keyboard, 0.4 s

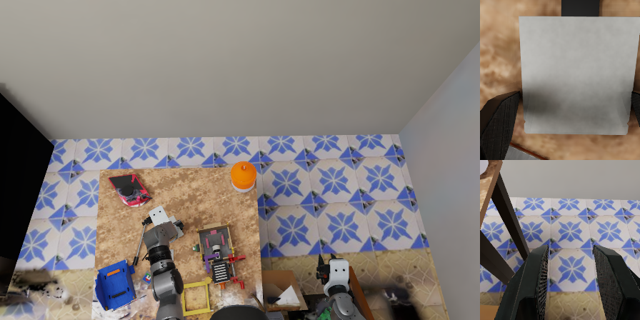R 266 983 170, -4 48 88, 100 -1 4, 29. L -224 1132 280, -12 96 23, 85 -2 53, 74. Camera 1146, 1 90 44, 100 -2 0

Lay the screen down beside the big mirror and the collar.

R> x1 L> d1 z8
